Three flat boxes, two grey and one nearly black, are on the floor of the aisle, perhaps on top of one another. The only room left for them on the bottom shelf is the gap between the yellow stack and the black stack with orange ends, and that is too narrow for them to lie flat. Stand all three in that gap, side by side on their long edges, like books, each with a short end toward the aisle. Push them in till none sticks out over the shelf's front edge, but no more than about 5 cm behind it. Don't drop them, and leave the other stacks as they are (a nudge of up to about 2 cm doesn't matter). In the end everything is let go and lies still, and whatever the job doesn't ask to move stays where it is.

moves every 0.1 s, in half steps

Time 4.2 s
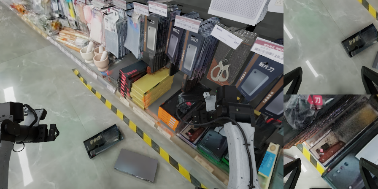C547 R570648345496587548600501507098 L393650330496589546600500508098

R477506493499496504500 L522512517495506493500
R453512487497494508500 L544524534490510488500
R454510485497494508500 L546526535490510486500
R448504481501496510500 L555526538490510484500
R447500474502496512500 L561520537492510483500
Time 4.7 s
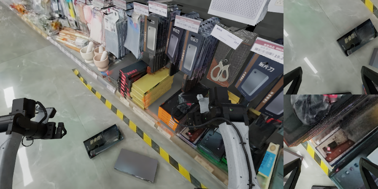C547 R563651343491589544599504512098 L400656334503592539600496502098

R436504469502494514500 L574524545491514479500
R451498475502498512500 L561516539495510481500
R443500472502496514500 L561516537495508481500
R436504469500496516500 L570516532493510481500
R421510459497492518500 L584522536489512478500
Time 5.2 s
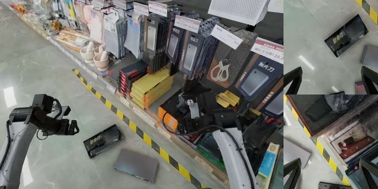C547 R553654339485590541598509517098 L410662340512594531599489495098

R440504467500496516500 L567518530490510482500
R443504464499498518500 L567520524490508482500
R441508459497498518500 L572520518490508482500
R428512449495492520500 L586526518486510482500
R445506460496496518500 L570522516488508484500
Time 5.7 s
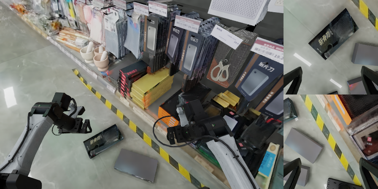C547 R539658330475590535595517525098 L425671344522596519597480487098

R452508467494500517500 L569526512486506484500
R452514469492502517500 L572526508486506484500
R443522462489500519500 L586532506484508484500
R454514467492502517500 L572526504486508486500
R461516476492508517500 L571530500484506486500
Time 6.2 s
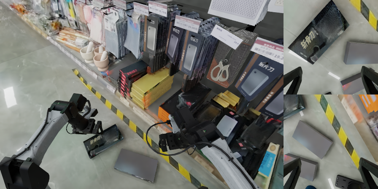C547 R530664324469591527594524525098 L437678346528596509595474483098

R462522485490510517500 L572532494482506487500
R458532484486512516500 L584540490480508487500
R465522487488510514500 L570532490482506487500
R466526495486514516500 L569534485481504489500
R469534504482516516500 L567538481479504489500
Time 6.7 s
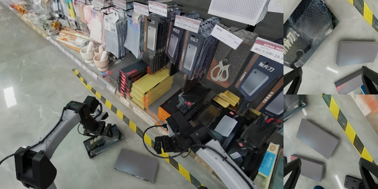C547 R525670322466591522593531517098 L449685345531595499593469480098

R465548505478518515500 L576548474475506490500
R469540504480516511500 L566542473477506491500
R471540504480518511500 L563544468477504493500
R471542504480518511500 L562546464475504494500
R471552504476520513500 L571556455470506496500
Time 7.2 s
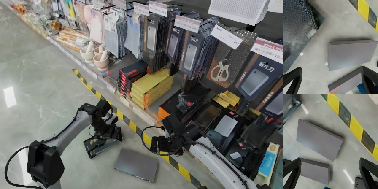C547 R521680323464592514593536503098 L461693342533594489591465478098

R476542501480516511500 L558550460472506496500
R476550501476520511500 L556550457472504496500
R474554498474524512500 L553544457474502496500
R478556497472524510500 L548542460476502499500
R480550495475522509500 L535532465478502499500
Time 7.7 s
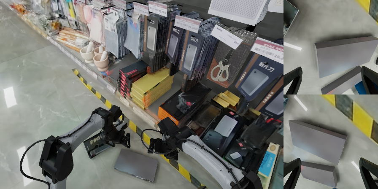C547 R518692322462593505592538487098 L471702337532592479590463476098

R480538497479520509500 L518518472482500497500
R482536496481518509500 L507508481486496498500
R487534494481516507500 L504504482486496498500
R489528492483514508500 L503504482486496498500
R491522495485514506500 L501504482486498498500
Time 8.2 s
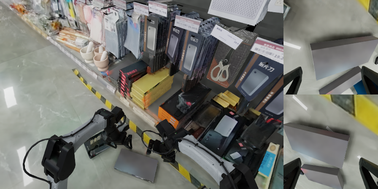C547 R516699322460592500589539476098 L473703336534591477589461477098

R493520493487512506500 L501504482488498500500
R495520493487512504500 L498506484490500501500
R497520492485510504500 L496504485492500503500
R497518494485510504500 L496502487494500503500
R497514494488508502500 L495502491
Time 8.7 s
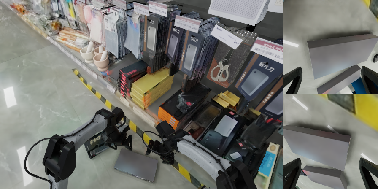C547 R515702322459591498587539470098 L473703335534590473589460480098

R499510492490506503500 L497500495
R499506492492504503500
R499504490492504503500
R501504490492504501500
R501504490492504501500
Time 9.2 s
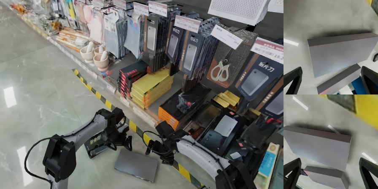C547 R515702322458591498586539468098 L473704334533590472590461480098

R501504492494502501500
R501504492
R503502494
R503502496
hold
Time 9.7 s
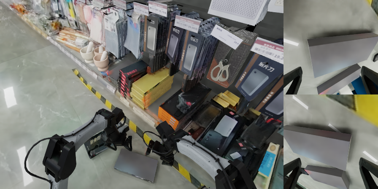C547 R515702321457590496586539467098 L473704334533590472590461480098

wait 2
R499528492498502498500 L504526501502502498500
R498554486498506498500 L506552501502506498500
R493566491498506498500 L510568499502506498500
R483558508 L516570504505506497500
R472532524512502504500 L523548507509506495500
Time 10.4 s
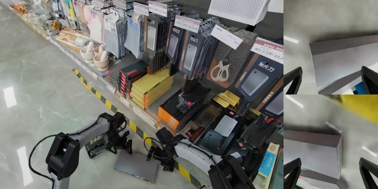C547 R516713317460591491586534461098 L472713332531590469590462481098

R470516526514500504500 L527528508511504493500
R470504524514500504500 L529514508511504493500
R473500522510500501500 L528508504509502495500
R475496523510500501500 L528504502506502497500
R472492524510500501500 L528504500
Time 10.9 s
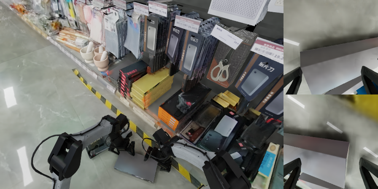C547 R513716318459591492585535461098 L476715332532590471589461478098

R469482532515498506500 L529502498503502494500
R464476537519498509500 L528498500503502490500
R457466544522498515500 L534492503502502486500
R451460548524496517500 L542488500503502480500
R447454549525496522500 L553484497501504476500
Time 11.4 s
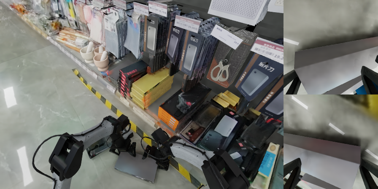C547 R510715320456590495584539463098 L478715331532590470589460478098

R443450548525494524500 L559482494500504474500
R441450546525494524500 L557480494500504474500
R439448548527494526500 L561478495500504472500
R437440548529494524500 L560472492504506470500
R437432546533494525500 L558464490508506469500
R434416539541496522500 L557452484515506468500
R430402535547496523500 L554438477521506465500
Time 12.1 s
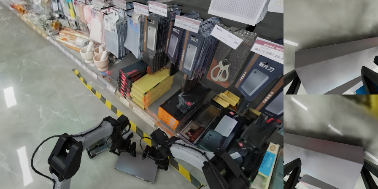C547 R510715320458591497585538464098 L478715331533590471589460478098

R429384528553498524500 L550422473529508464500
R430374526557502524500 L553404471536508461500
R430372520557504522500 L555392471542510457500
R429374516557506522500 L556388474545510456500
R429374514555508524500 L557390472545510454500
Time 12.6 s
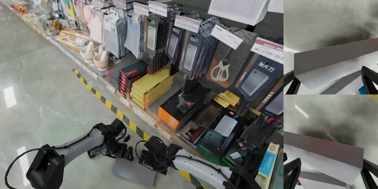C547 R507706313464593512589538475098 L475707323537592485587460471098

R426370512555510526500 L555394471545510454500
R422368507555512528500 L551400469545510454500
R421368501554512530500 L549400469547510454500
R422376495554514532500 L549402469549512454500
R422380491552516532500 L549404469551512453500
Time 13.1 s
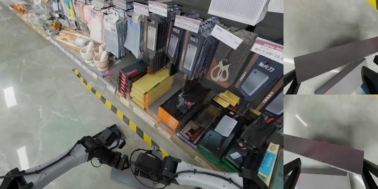C547 R504699304471591529593534485098 L471699313542591500584461463099

R425392487550518531500 L551410471555512451500
R425400485548518531500 L550414475558510450500
R431412502540518534500 L557418494547510452500
R436424509542518532500 L559424500547510452500
R438432507544518530500 L560428504551510451500
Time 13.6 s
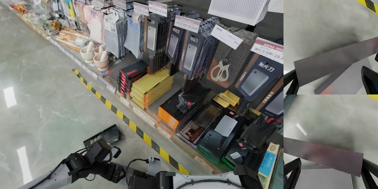C547 R501696296476586546594532489098 L469697305547587516581464454099

R438434507540514530500 L560428504547510452500
R440442508536512531500 L558434504543510454500
R442448512532512533500 L561438511536510457500
R442452510528510532500 L559440508534512456500
R440458508524508534500 L558444506528512460500
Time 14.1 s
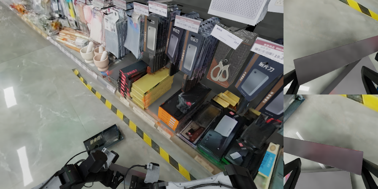C547 R501696295480579558595530492098 L469697304552581528580467449099

R439462504517508535500 L558446502524512461500
R439464502513506536500 L557448498519514464500
R436466495511504536500 L554450491517514464500
R435468489509504538500 L552450487515514466500
R435468489507502537500 L553450485513514465500
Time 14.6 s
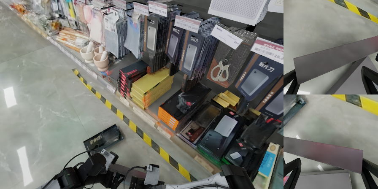C547 R501696295481576562595529493098 L469698304553578533579468448099

R437468491505504537500 L552450487511516467500
R436468493503504537500 L552450489509516467500
R436468495503504537500 L552450489509516467500
R436468493503502537500 L552450489509516467500
R436466493503502537500 L552450489509516467500
R436466495503502537500 L552450489509516467500
R436466493503502537500 L552450489509516467500
R436466495503502537500 L552450489509516467500
R454476494502502527500 L537462497510510475500
R475488494502500514500 L520472505510502483500
R491490495503500508500 L507478509512498488500
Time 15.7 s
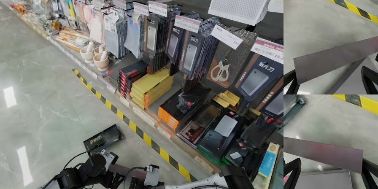C547 R501696294481576562595530492098 L469698304553578533580468449099

R505494495504500501500 L494482515513496492500
R521486491502500502500 L481472522509496493500
R536478491497500504500 L470460528507496493500
R545440494487500508500 L470418530495498495500
R547400497476500513500 L480376529486504498500
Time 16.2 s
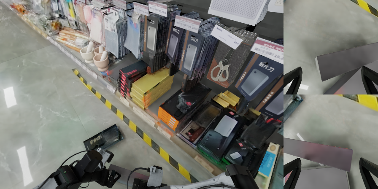C547 R504694292479580556594532489098 L462696306548582530584467456099

R541402512481492505500 L499384522494518497500
R533420525489484494500 L502436502500532500500
R541446538499468480500 L493492479501548508494
R543450542502458474500 L494498483505554509494
R542434546505448478500 L503484496514560502494
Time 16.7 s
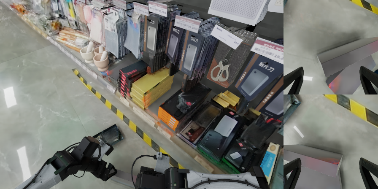C547 R511684297480586547595528490098 L461689307547587516578467447093

R540424544508442483500 L508472503521564495500
R543424540512438484500 L508470503521566491500
R546426535516434484500 L508472503522566489500
R544426528520434485500 L510474503522566485495
R545424525524434487500 L510476501523566481495
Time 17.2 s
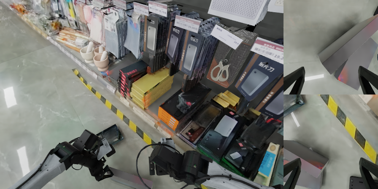C547 R520674307476588542597519516098 L460689306550587502557469424089

R542424518528436490500 L510476503523566477494
R542424516532438490500 L510476503524564473500
R539424510534440491500 L510478503526564471495
R535428507536444491500 L510478503527560469500
R522440501531454494500 L512476504524548473500
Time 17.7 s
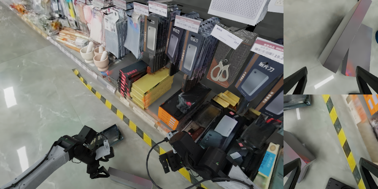C547 R530664312469584544588508546098 L459690306557581487523470407081

R518446501529460496500 L511476506525544469500
R514448500527466498500 L511476508525542467500
R512448504524472499500 L509478509524536471500
R506452501522478501500 L509480509527538467494
R500458500520484503500 L509480511530542462494
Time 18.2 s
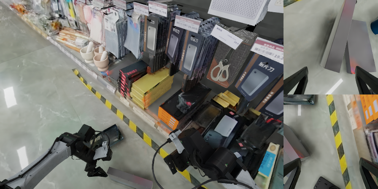C547 R533661312466583544581501559098 L459691307564575481499476403077

R498464500518488504500 L506484515530542458494
R500464500517492506500 L506484515532540456500
R500464502515494506500 L509480511530532462500
R500464502515494506500 L509476509529528464500
R499468504513496506500 L509480507527526465500
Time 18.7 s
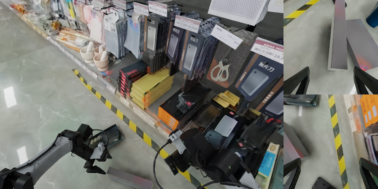C547 R533659312464581546579500562098 L458692309572565477478490403074

R499480504510498503500 L507480505520520471500
R499490504 L508480503515514478500
R497494506 L506478501510508483500
R497494506 L506478501508506487500
R497494504 L506478501506504489500
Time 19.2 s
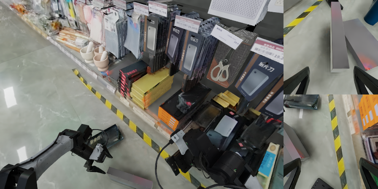C547 R533657311462579548578499563098 L458692310575561475471497404074

R497496504 L506480503505502491500
R497496504 L504482503505500493500
R499498504 L502486502503500494500
R497498504 L502490500
L502492500
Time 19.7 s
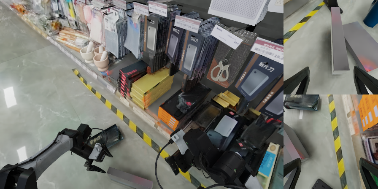C547 R533656311462578549578499563098 L459690310577559475470499405074

hold
hold
hold
L499506482504500503500
L497516465
L504538460
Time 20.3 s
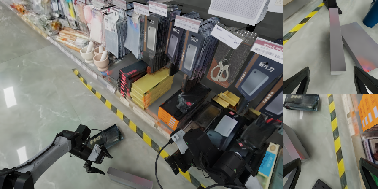C547 R533656312461578549578499563098 L459690307578558476470501405074

L508556469
L512552486
L517544496504496503493
L520538503504496503493
L522538499
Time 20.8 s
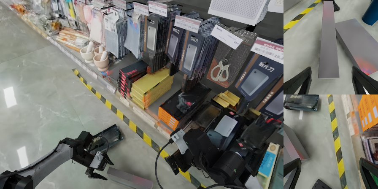C547 R533656312462578549578499563098 L461697303577559475470500405067

L516528502
L514528502
L514526502
L515530496
L515530496
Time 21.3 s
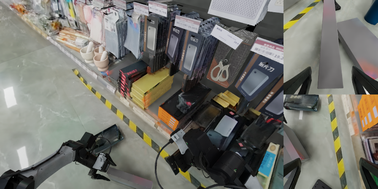C547 R533656312462578549578499562098 L463699303577559476470500405067

L512528498
L510524499502496502494
L510522501502498502494
L506520501502498502495
L504518501
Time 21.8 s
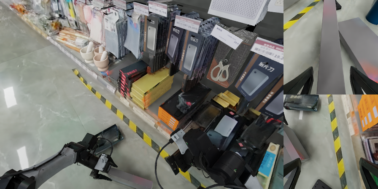C547 R533656312462578549578499562098 L465700303578559476470501405061

L502518498
L502518498
L503518496
L502516498499498504494
L500510502502498502494
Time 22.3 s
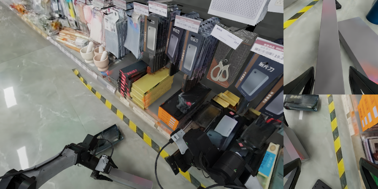C547 R533656312462578549578499562098 L465702302578559477471501404057

L499508504
L498506502
L498504502
hold
L498500500500500502460
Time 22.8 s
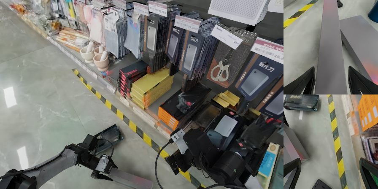C547 R533656312462578549578499562098 L465703303577559478471501404046

L500500498500500500460
L500498498500500500464
L500498498500500500471
L500498498500500500470
L500498498500500500470
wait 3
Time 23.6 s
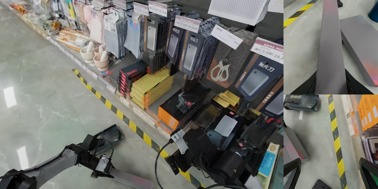C547 R533656312462578549578499562098 L465703303577560478472501404031

hold
hold
L500474500
L500448500
L499414504500498500490
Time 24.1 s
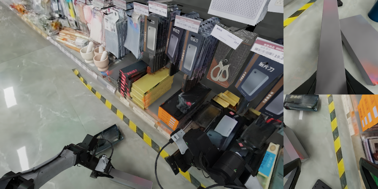C547 R533656312462578549578499562098 L464701303575562479472501404031

L503384508498498500490
L509378521498490498490
L514386530498482500490
L512416542495470503490
L515436555497462506490
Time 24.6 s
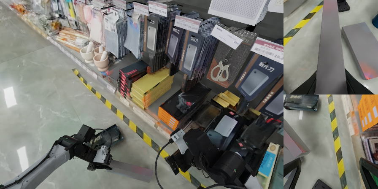C547 R533656312462578549578499562098 L464686308572569487482501402031

L514450571501454504490
L517452583506450501490
L523442596515448494490
L525432607522448489490
L529420611527448484490
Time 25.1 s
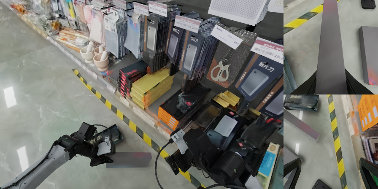C547 R533656312462578549578499562098 L463687318564577504513495401031

L530410615529448480490
L530400615532448474490
L530392615534448471490
L528388613537448467490
L529386607539454467490
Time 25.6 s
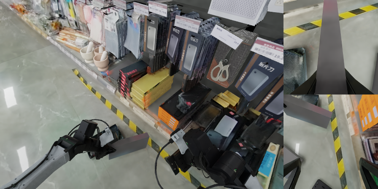C547 R533656312462578549578499562098 L464684330559576526544496411031

L527390595539464467490
L526394588539468467490
L525396582539472469490
L523400578541474469490
L522402572540478471490
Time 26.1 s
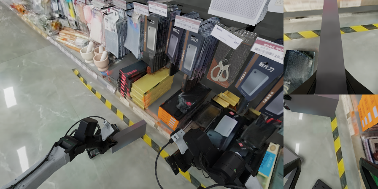C547 R533656312462578549578499562098 L465681337558572539560496420031

L521408564540484473490
L520408561538486475490
L520408561540484475490
L519406563540484473490
L520406561540486475490
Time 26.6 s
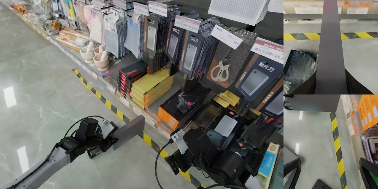C547 R533656312462578549578499562098 L465680340556569546568495426031

L518406557540490477490
L519406553539494479490
L519408549539496479490
L520410547539498481490
L520410547541498482490
